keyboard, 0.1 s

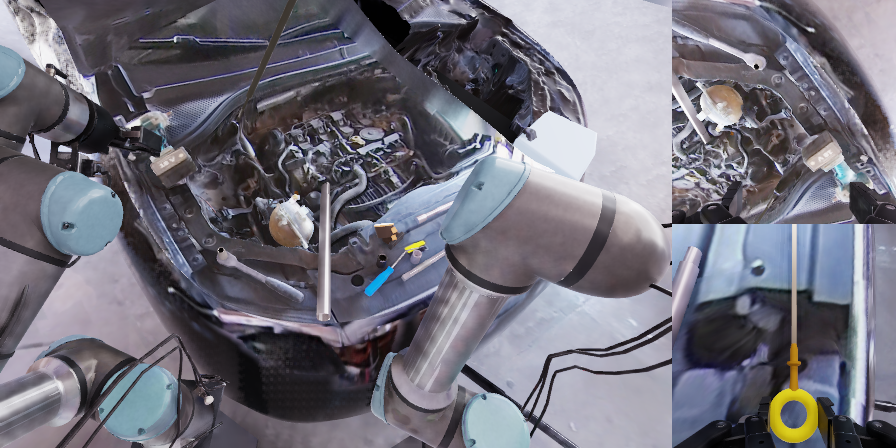R 417 911 602, 20 97 16, 65 0 -76, 41. L -353 500 501, 3 86 50, -100 0 6, 88. Camera 925, 2 82 57, 100 -2 0

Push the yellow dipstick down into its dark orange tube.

R> a3 r9 w2 x40
